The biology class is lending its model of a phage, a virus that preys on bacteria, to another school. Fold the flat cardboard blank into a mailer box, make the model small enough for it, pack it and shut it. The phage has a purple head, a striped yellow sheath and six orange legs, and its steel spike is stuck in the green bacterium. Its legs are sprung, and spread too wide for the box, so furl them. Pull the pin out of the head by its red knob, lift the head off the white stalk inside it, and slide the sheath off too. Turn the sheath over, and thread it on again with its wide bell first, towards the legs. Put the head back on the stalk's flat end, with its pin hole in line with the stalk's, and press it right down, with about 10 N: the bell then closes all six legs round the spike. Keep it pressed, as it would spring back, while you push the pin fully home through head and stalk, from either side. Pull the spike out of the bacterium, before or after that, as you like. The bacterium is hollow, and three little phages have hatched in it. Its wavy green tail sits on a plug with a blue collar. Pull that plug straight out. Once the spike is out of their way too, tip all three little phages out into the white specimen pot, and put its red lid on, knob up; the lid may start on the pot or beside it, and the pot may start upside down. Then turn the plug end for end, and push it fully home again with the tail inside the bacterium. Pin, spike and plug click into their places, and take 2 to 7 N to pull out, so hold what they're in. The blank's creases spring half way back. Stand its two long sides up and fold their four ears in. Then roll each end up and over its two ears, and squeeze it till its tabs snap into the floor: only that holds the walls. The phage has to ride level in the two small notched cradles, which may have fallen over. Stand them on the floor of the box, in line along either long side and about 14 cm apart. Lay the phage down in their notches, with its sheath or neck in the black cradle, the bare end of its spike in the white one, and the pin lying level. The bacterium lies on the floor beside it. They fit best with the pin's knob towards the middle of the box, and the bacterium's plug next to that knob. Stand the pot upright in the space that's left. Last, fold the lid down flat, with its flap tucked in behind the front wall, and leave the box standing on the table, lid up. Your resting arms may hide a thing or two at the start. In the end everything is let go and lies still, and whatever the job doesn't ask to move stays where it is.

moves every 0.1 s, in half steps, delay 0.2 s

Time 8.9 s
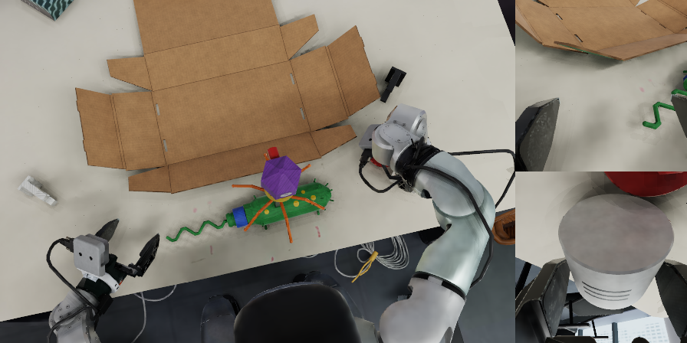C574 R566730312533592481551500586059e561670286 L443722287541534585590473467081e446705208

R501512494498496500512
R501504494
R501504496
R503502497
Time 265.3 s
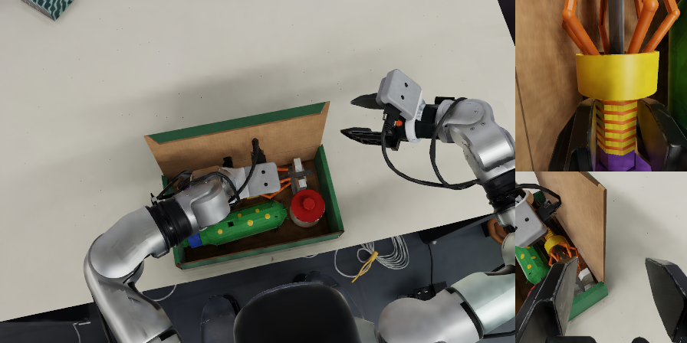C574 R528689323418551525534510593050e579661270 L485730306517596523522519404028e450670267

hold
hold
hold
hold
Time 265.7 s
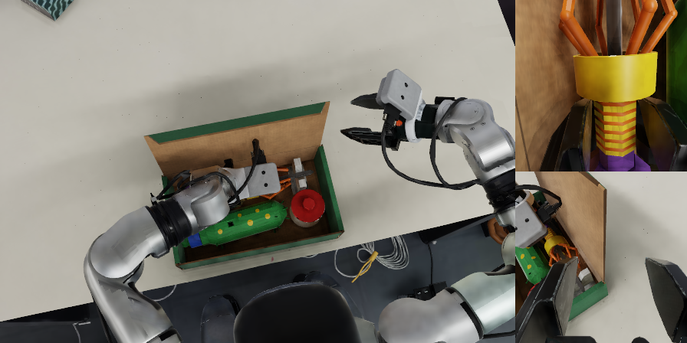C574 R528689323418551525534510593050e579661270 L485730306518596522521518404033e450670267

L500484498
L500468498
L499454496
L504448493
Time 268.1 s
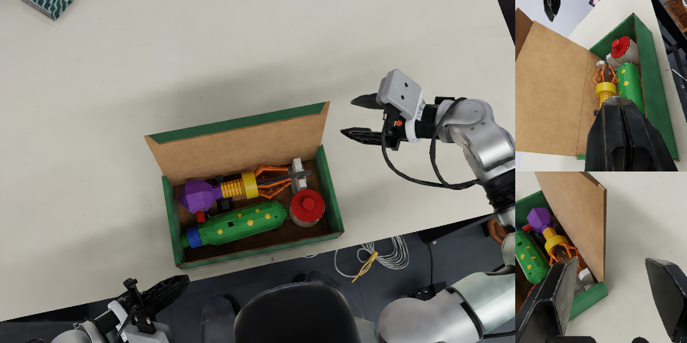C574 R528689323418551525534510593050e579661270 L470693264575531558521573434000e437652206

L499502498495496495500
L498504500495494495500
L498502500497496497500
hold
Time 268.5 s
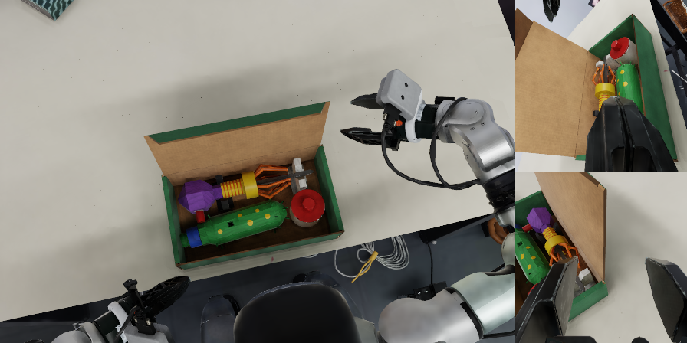C574 R528689323418551525534510593050e579661270 L470693263575531558521572434000e437651206

hold
hold
hold
R476512504
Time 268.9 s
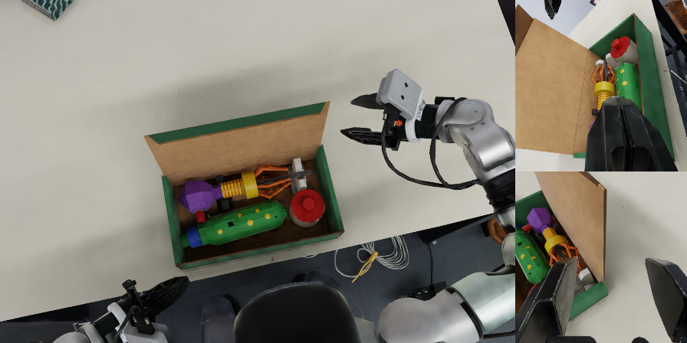C574 R528689323418551525534510593050e579661270 L470693263575531559523571433000e437651206

R451524506
R434532508502498500500
R430532507
R450520487506498500500
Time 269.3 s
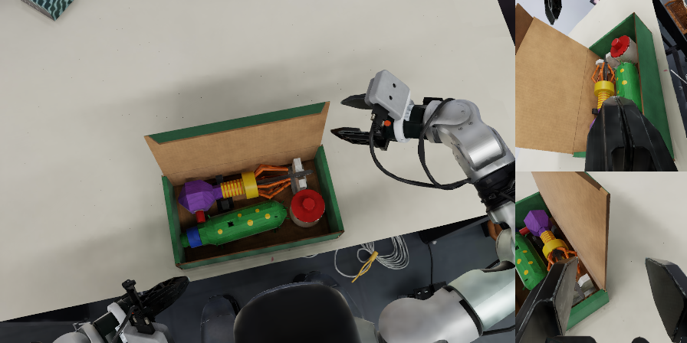C574 R523692324418551525535510593050e578662272 L470693263575531559523571433000e437651206

R473506468511500499500 L500500502498498500500
R492498459522490503490
R493488461532480510490
R500490467541474510488
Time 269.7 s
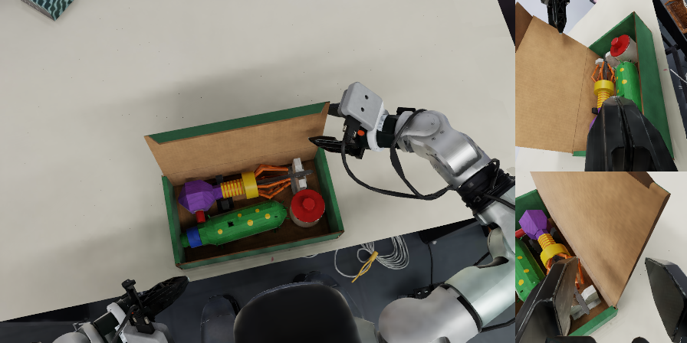C574 R516696322418551527535507594048e578665273 L470693263574532559523571433000e437651206

R500488467544470507493
R500488467546470506490
R500492467547470504493
R503498466545470503491 L500498500
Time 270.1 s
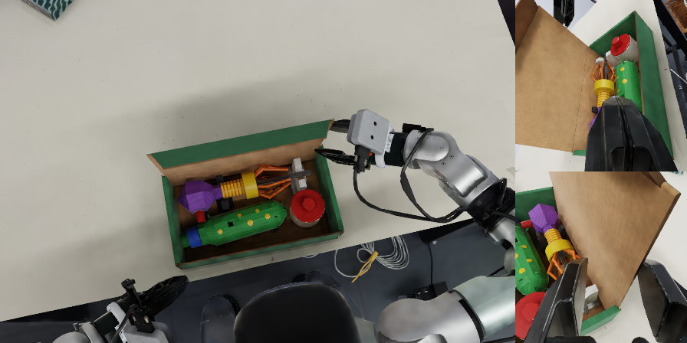C574 R517696317413541526524489596033e581664267 L470693264574532559524570433000e437651206

R503500466545470501494
R506506467544472499491
R508510467544474497493 L500498502
R508514467545476495490
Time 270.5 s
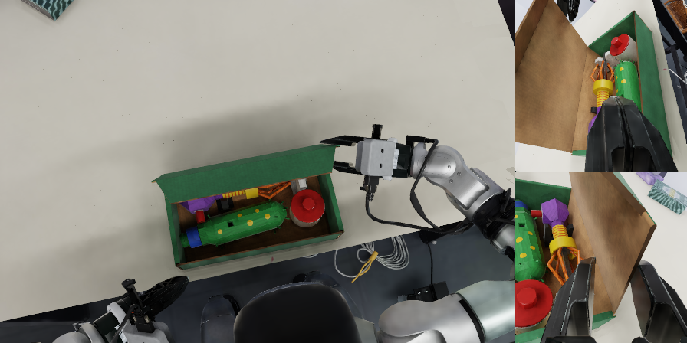C574 R518695312408533521509464593022e583665265 L470693263574532559524570433000e437651207

R506516467543476492493
R505520466543476492495e507518489
R505522466543478492500e507520489 L498500500
R504522470547484495500
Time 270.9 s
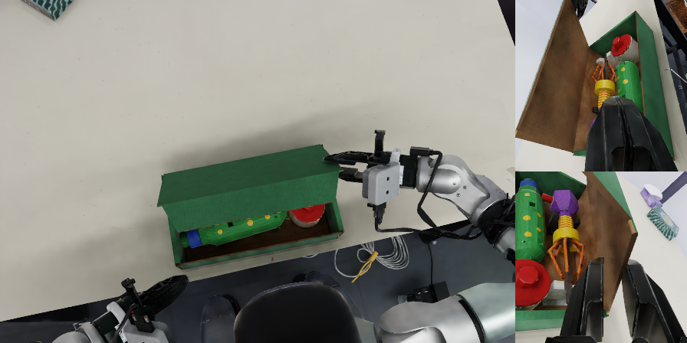C574 R520697307407531517496442581011e584666264 L470693264574532559524570433000e437651207

R504524470550488498500 L500500502
R504532470548492504500
R504536470548494506500
R502530478538494505492 L502508509
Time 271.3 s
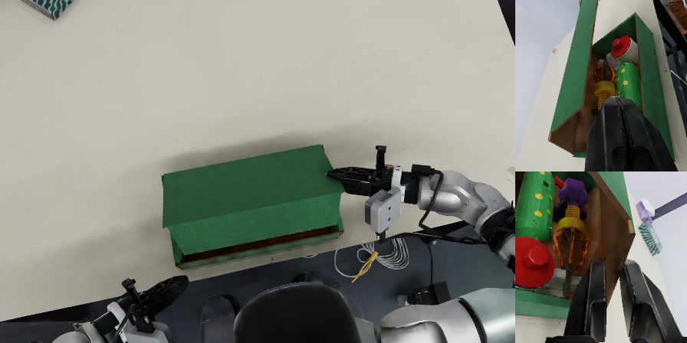C574 R521701303406528520490422562009e585669261 L470693264575531559524570433000e437651207

R501524482531496502492 L506514516
R501512490516498502500 L514530534
R498504493508500502500 L522540545
R497502497 L518532534
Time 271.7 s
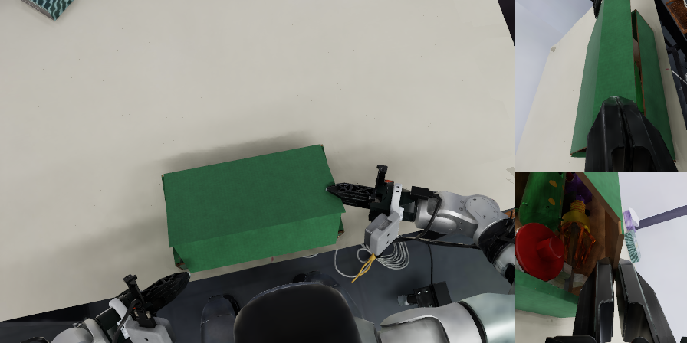C574 R522706299405521523490410543003e586673259 L470695266574531559524570433000e436652209

R497500497 L510534519
L505538512
L505534505
L498532508
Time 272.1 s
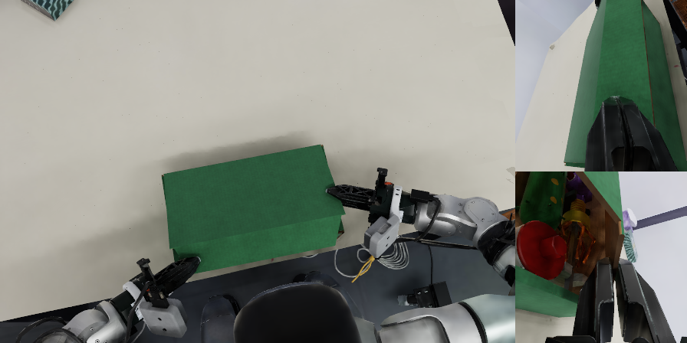C574 R522707299405520523491409541003e586674258 L473700271574531559525570433000e432657214

L496534509
L495534513
L492526508
L489522510
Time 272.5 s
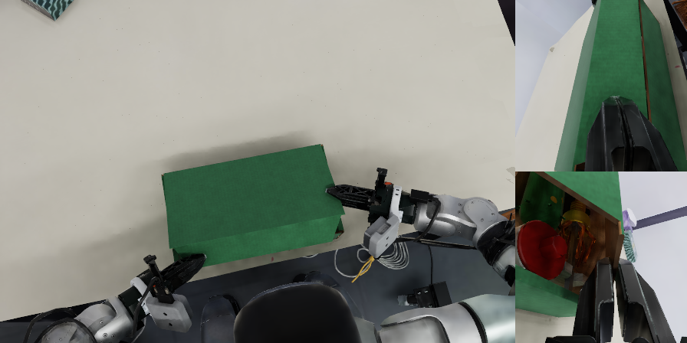C574 R522707299405520524491409541003e586674258 L475704273576528559526570433000e430660218

L489522512
L490522514
L490520514
L490518516
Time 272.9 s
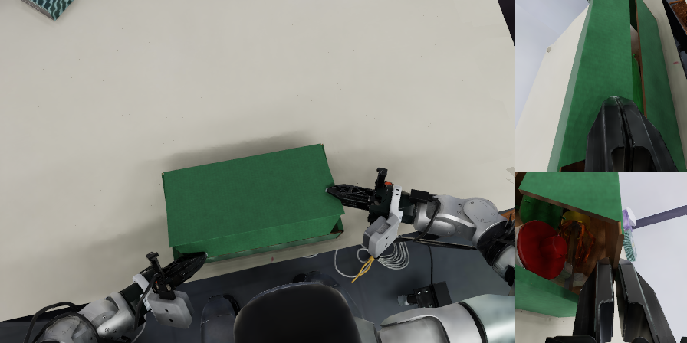C574 R522707299405520524491409541003e586674258 L475707274576529558525570433000e429662220

L491514512
L492508508
L492504506
L494502507
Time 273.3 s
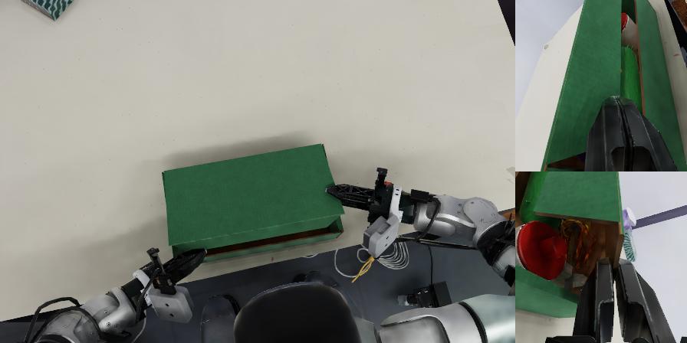C574 R522707299405520524491409541003e586674258 L474710275576530558524569432000e428664222

L494502507
L495502505
L495502505
L497500503
hold
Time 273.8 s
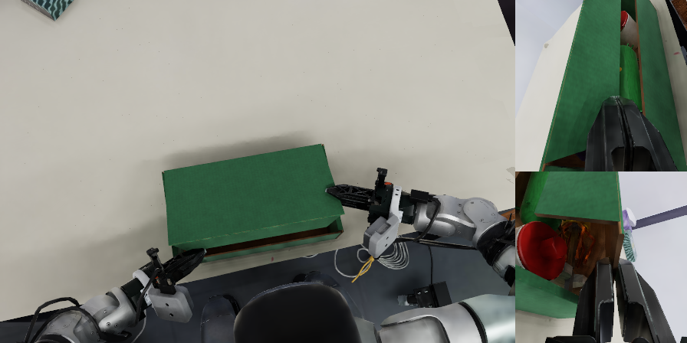C574 R522707299405520524491409541003e586674258 L474710276575531558524570432000e428664222

hold
R500508498506500501499 L500504498
R501514496514500503499 L501510496
R503518495520500503499 L502514492
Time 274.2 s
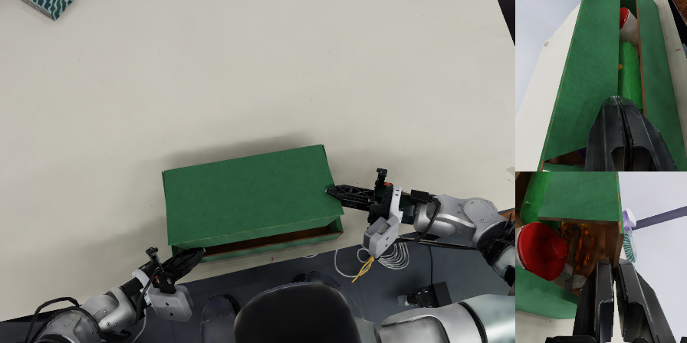C574 R521707299405520523492409541003e586674258 L473710276574531559524570433000e428664222

R505520497522500502499 L505514489
R504520499520500501499 L507510487
R504518501520500501499 L508506485
R506518501520502501499 L510504484
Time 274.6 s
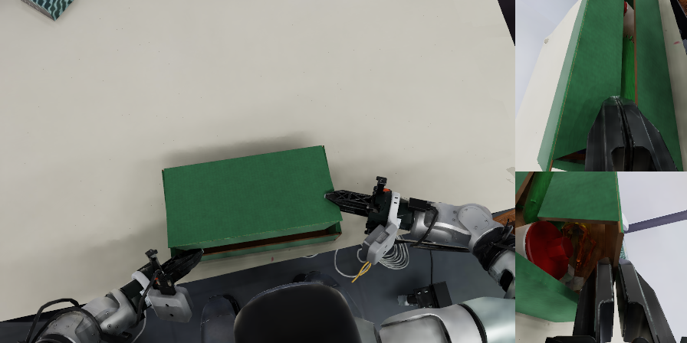C574 R521709297404514524494406532003e586678257 L472713276573532560524571434000e428665223

R506520501520502501499 L511502480
R505514503515502500499 L514482477484496496500
R505508503509504498499 L515464475474490496500
R505504505505504497514 L519454490465486493500
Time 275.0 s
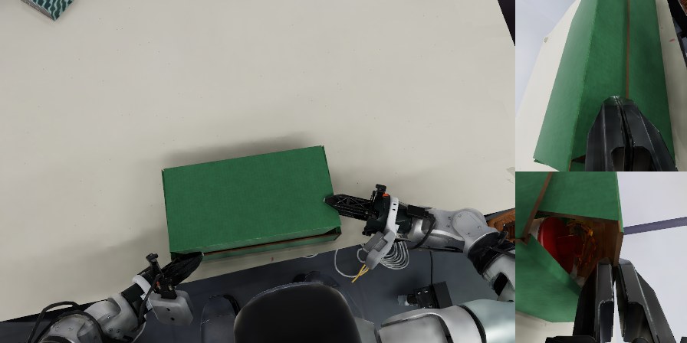C574 R521711297404510524496403523003e585682256 L472714274572533561523571434000e429664222

R504504507503504497509 L526460504459486492500
R508504508503504497505 L524470520465486493500
R513506507503504497500 L521480524469488492500
R517506506503504497500 L516490525473490493500
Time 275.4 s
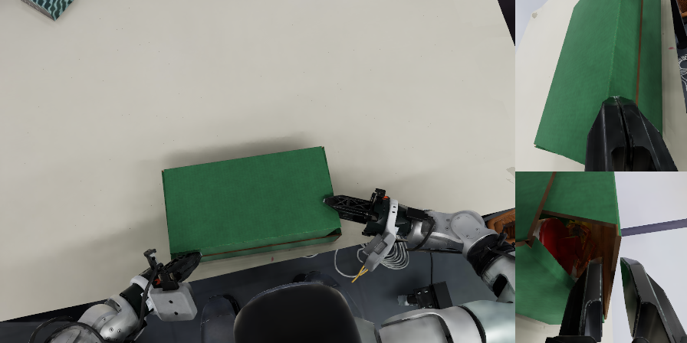C574 R521711296403509524497402522012e585682255 L472708275565545561531558425000e431658216

R517506504503504495500 L514490524474490496500
R531504502503504495500 L517504515474490496500
R540502498 L519520507474488496500
R549502496 L520530501474488497500
